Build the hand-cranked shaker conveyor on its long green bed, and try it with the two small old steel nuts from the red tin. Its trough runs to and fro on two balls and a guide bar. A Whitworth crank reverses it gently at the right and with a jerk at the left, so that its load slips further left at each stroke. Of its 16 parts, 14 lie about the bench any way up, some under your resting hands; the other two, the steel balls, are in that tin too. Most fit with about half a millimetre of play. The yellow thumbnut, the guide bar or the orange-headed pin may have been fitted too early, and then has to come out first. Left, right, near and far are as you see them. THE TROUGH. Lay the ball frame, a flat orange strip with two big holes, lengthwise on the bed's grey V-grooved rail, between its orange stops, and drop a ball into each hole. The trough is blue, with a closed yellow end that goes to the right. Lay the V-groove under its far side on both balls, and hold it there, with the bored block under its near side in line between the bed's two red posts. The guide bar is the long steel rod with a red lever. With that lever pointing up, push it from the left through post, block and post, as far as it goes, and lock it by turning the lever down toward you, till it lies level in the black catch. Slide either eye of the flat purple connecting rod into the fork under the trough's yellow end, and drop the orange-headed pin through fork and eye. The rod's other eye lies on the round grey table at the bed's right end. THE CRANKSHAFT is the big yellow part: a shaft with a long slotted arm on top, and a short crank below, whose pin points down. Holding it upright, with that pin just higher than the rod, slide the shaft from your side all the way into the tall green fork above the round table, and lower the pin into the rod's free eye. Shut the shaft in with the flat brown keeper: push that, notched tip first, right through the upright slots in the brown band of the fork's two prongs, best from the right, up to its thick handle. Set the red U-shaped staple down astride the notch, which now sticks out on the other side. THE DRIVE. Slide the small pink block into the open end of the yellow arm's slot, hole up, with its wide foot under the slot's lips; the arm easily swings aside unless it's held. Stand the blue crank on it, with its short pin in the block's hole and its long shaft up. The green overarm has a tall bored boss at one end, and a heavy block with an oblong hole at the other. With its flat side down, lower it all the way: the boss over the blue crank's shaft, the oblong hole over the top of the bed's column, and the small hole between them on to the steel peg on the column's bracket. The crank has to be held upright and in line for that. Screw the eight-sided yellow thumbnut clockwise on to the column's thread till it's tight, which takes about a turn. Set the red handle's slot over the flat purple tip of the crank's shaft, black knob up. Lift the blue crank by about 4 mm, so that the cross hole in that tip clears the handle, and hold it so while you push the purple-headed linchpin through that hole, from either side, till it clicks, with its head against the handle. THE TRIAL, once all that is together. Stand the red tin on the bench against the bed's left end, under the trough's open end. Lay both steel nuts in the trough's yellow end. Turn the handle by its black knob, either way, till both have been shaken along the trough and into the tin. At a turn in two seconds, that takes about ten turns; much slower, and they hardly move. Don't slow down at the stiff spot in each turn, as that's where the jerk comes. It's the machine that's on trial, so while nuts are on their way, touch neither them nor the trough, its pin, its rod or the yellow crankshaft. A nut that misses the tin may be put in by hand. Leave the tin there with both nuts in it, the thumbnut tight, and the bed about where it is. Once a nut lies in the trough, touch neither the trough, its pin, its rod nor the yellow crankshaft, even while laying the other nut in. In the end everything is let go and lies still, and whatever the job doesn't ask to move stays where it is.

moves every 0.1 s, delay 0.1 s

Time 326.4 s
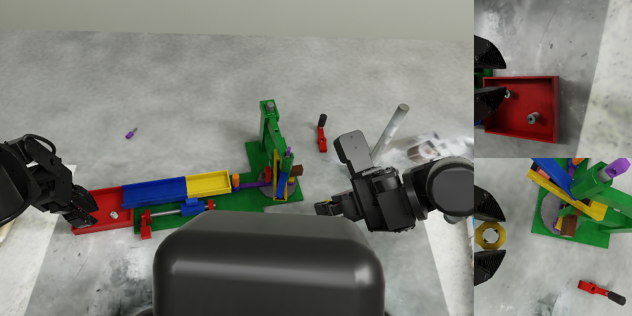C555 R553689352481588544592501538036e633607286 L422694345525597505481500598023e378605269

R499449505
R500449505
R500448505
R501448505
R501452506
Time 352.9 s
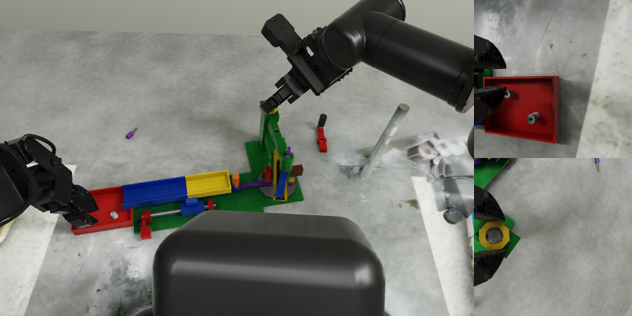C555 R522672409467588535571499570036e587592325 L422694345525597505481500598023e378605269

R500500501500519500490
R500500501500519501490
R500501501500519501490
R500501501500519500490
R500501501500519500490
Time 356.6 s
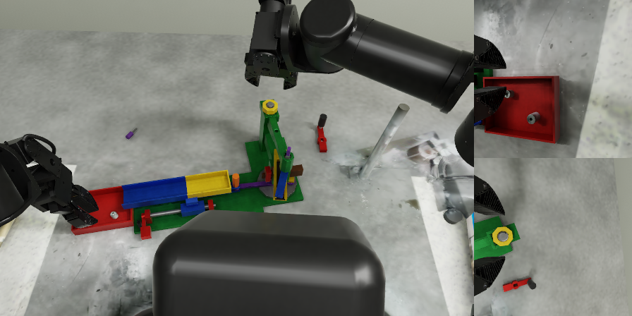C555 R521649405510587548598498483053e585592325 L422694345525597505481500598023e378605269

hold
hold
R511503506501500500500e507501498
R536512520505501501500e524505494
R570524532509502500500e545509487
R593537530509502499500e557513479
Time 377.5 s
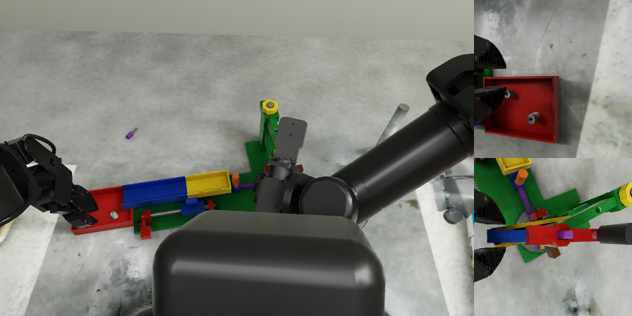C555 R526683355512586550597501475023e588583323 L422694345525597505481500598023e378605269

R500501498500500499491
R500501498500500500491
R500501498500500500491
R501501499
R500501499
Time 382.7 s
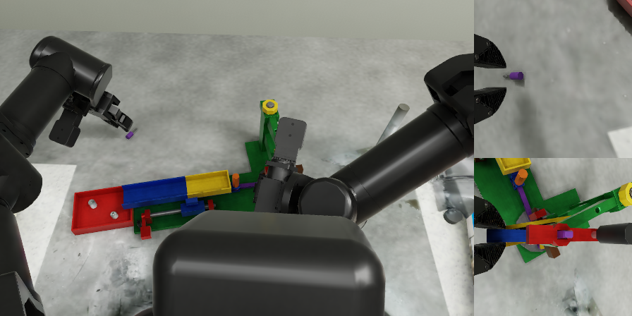C555 R526683355513586550597500475017e587583323 L425701416514594532409500541029e420617323

L502527503
L502522504
L502517503
L500509502500500500475
L500503500500500500475
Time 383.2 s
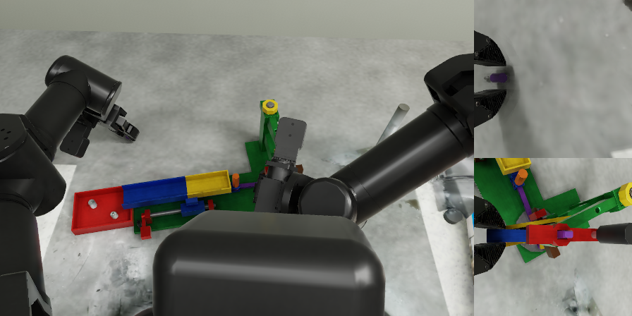C555 R526683355513586550597500475017e587583323 L426711418514594532409500541027e426620324

L499500500500500500482
L500500500500500500494
L499500500500500500494
L500500501500500500494
L500491500
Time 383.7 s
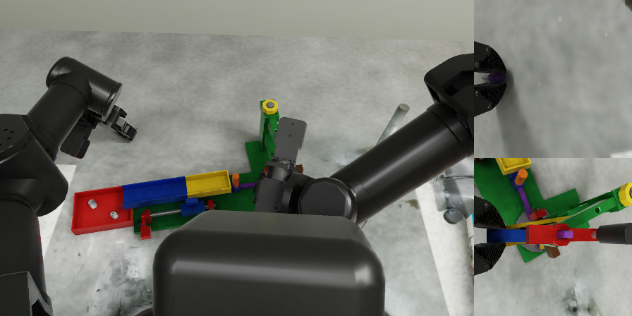C555 R526683355513586550597500475017e587583323 L426711418514594531409500540012e426620325

L500483500
L500471502
L501464503
L501475504
L501489503
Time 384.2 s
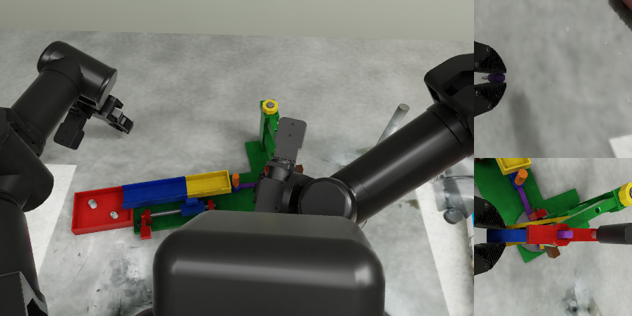C555 R526683355513586550597500475017e587583323 L426701417514594531409500540012e423617324

hold
hold
hold
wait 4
L508494505502503500490e500498501
L531479516505510499490e501492502
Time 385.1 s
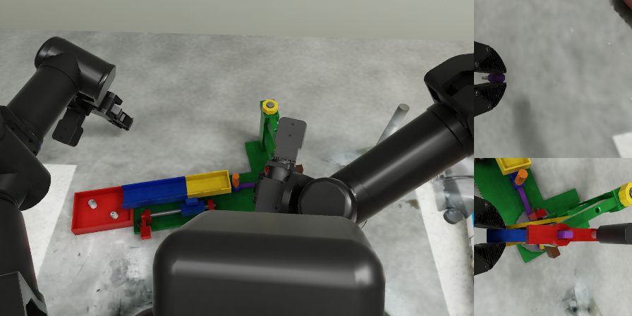C555 R526683355513586550597500475017e587583323 L427699418515594532409500542012e422614324

L563459526510521497490e504484505
L595442526513531496490e505476506
L615435511513538496490e506470506
L624437487511543497490e507466505
L622446459507546498490e507463503
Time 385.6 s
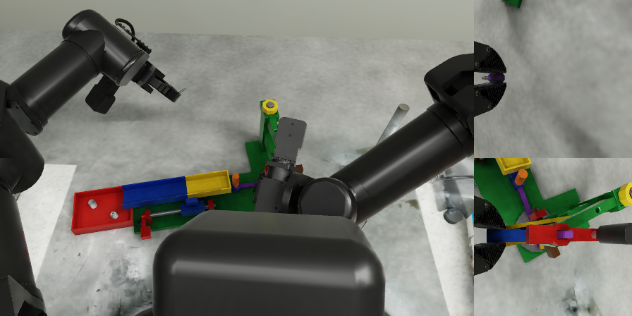C555 R526683355513586550597500475017e587583323 L475672423542585533444495583012e424604326

L607461434503546500490e506462501
L585476419500543503490e505463499
L560490413497538504490e504467497
L538498418496532504490e503471496
L519502435496523504490e502478496
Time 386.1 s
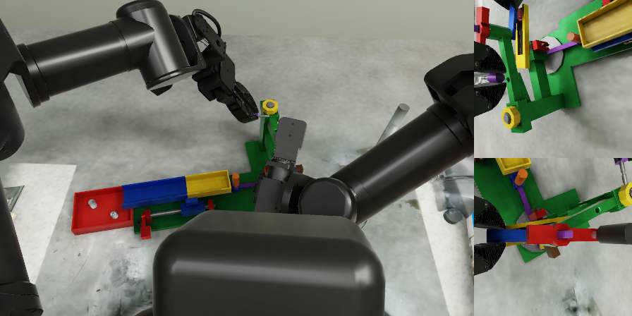C555 R526683355513586550597500475017e587583323 L513660387553585499508496600012e426589326

L508502460497514504490e502486497
L502502484499506502490e502494499
L500501497
hold
hold
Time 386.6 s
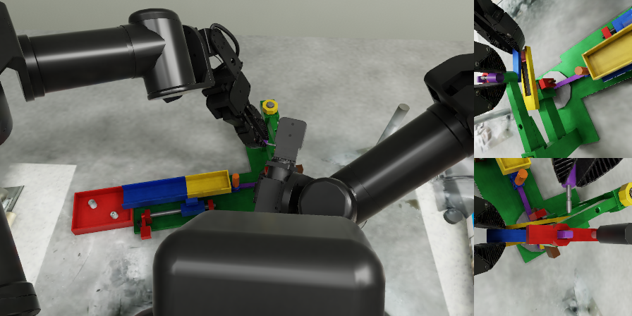C555 R526683355513586550597500475017e587582323 L516661372549586487525500597012e426583324

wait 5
R500496503501501500490
R500494506
R500492508502501501490
R500490511503501501490
R499491510503501501490
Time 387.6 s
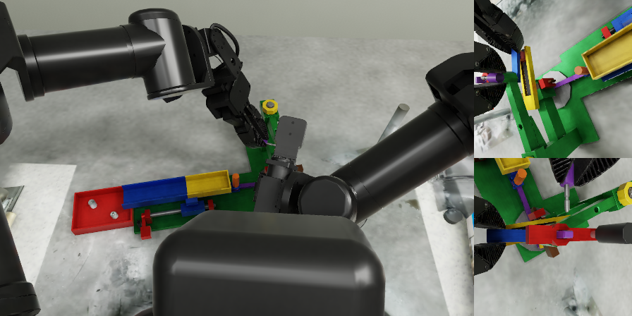C555 R526682355513586550597500475017e587582323 L516661372549586487525500597012e426583324

R499492509503501501490
R499493509503501502490
R499493509503501502490
R499493509502501501490
R499493509
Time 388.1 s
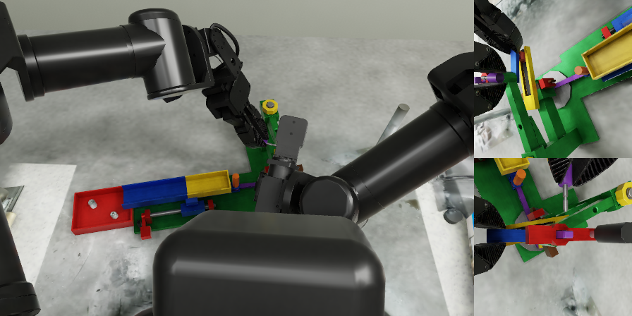C555 R526681355513586550597500475017e588582323 L516661372549586487525500597012e426583324

R499494509502501501490
R499494509503501501490
R499494509503502501490
R499495508
R499495507502501501490
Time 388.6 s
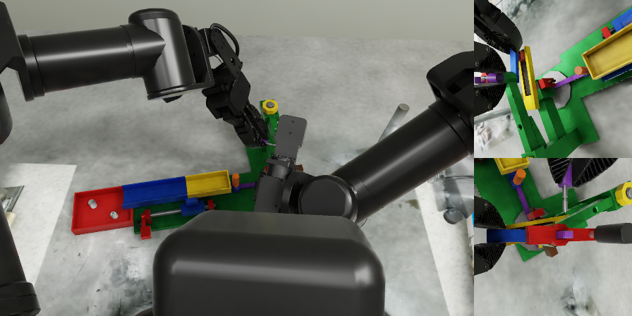C555 R526681355513586550597500475017e587582323 L516661372549586487525500597012e426583324

R499496506
R499496505
R499496505
R500496505
R500497505
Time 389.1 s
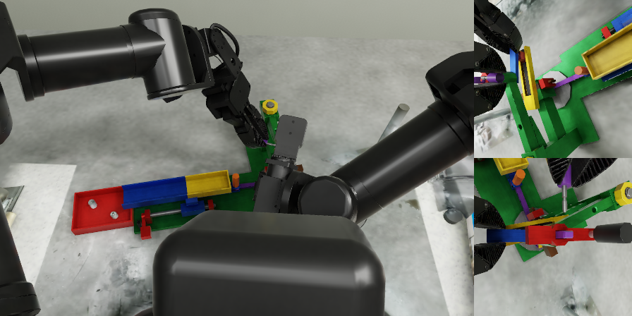C555 R526681355513585550597500474017e587582323 L516661372549586487525500597012e426583324

R499497505
R499497504
R500497504
R500497505
R500497505
R500497504
R499498504500500501490
R499498503
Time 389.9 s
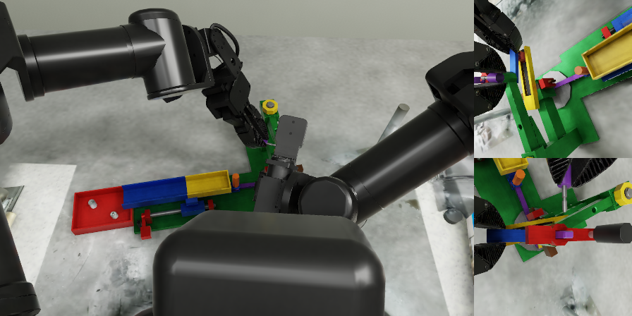C555 R526681355513585550597500474017e587582323 L516661372549586487525500597012e426583324

R499499502
hold
R499499502
R500499502
R500499502
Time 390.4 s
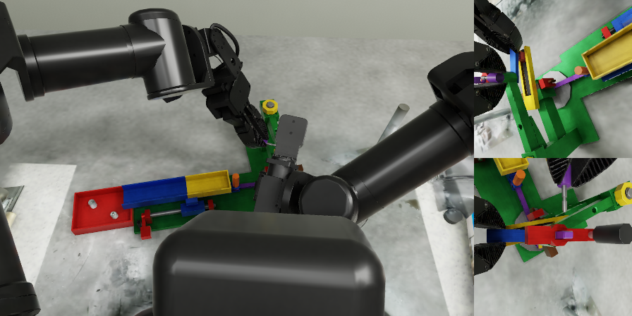C555 R526681355513586550597501474017e588582323 L516661372549586487525500597012e426583324

R499499502
R500499501
R500499501
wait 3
R499500501
R499501500
R499502499
R499502499
R500502499
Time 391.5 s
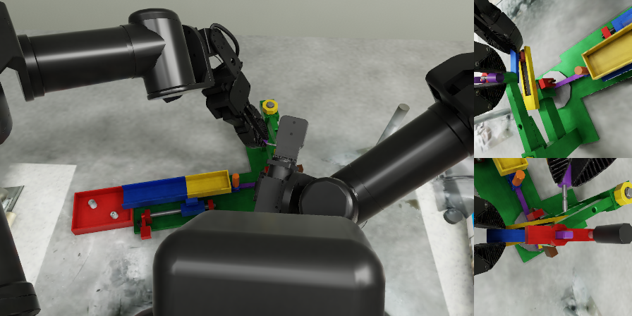C555 R526681355513585551597501474017e587582323 L516661372549586487525500597012e426583324

hold
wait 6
R499501498
R499501497
R499502496
R499502496
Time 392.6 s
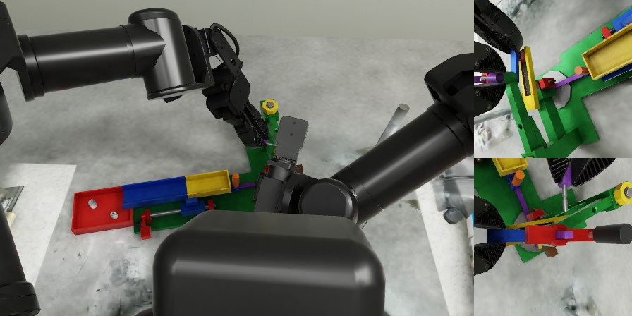C555 R526681355513585551596502474017e587582323 L516661372549586487525500597012e426583324

R500502496
R500502496
R500502496
R500502496
R500502496
R500502497
R500502497
R500501497
R500501498
R500501498 L502502500
R500501498 L504503500
R500501498 L505505500
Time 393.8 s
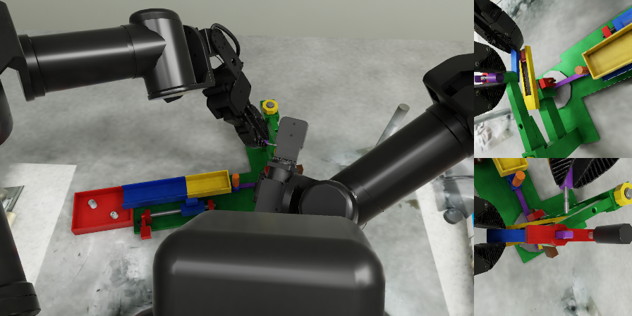C555 R526681355512585551597502474017e587582323 L516661372549586488525500597012e426583325

R500501498 L505505500500501500490
R500501498 L505505500
R500501498 L505505500
R500501498 L505505500
R500501498 L506504500
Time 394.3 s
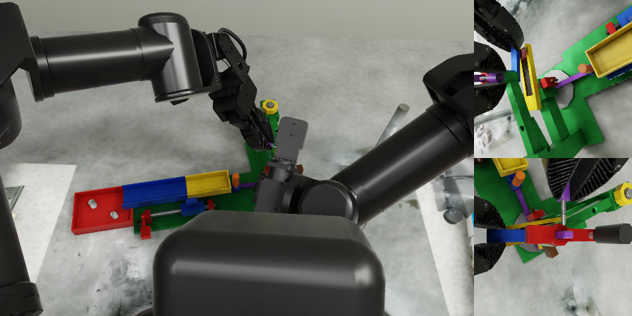C555 R526681355512585551597502474017e587582323 L519663372548587487527500596012e429584326

R500501498 L506502499
R500501498 L506501499
R500501498 L507500499
R500501498 L507501498
R500501498 L507500498
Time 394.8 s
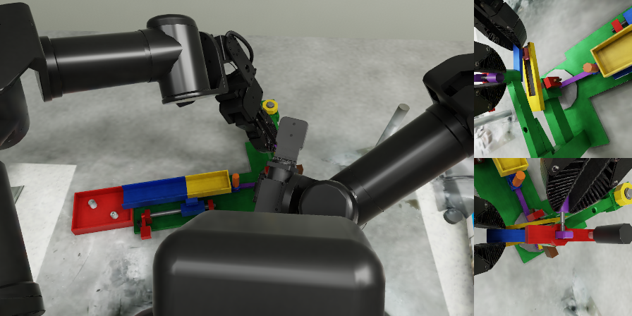C555 R526681355512585551597502474017e587582323 L522664372548587487526500596012e431584326

R500501498 L508500498
R500501498 L508501498
R500501498 L508501498
R500501498 L505501499
R500501498 L503500499
